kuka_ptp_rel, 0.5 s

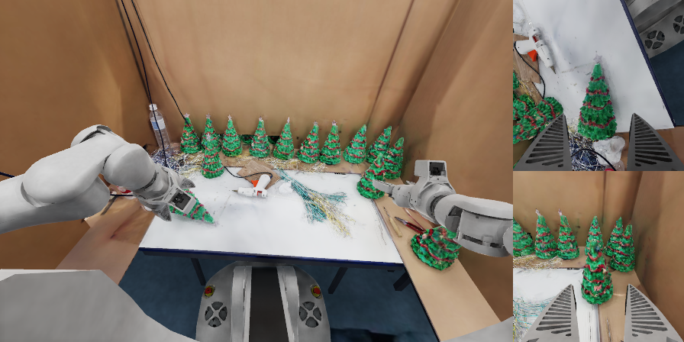R joints -117 -40 22 -135 58 -42 -30, 271 -414 133, 85 -16 -51, -15 -99 6, 89. L joints 83 78 21 -148 42 34 -75, 202 262 121, 51 4 -86, -76 49 -43, 108. Base. Camera -229 28 595, 77 0 -63, 0 -100 0

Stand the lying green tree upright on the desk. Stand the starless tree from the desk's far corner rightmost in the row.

R: PTP_REL {A1 1.54, A2 0.83, A3 -1.16, A4 2.06, A5 -0.93, A6 2.52, A7 1.34}
R: GRIP(99.8)
L: GRIP(107.7)
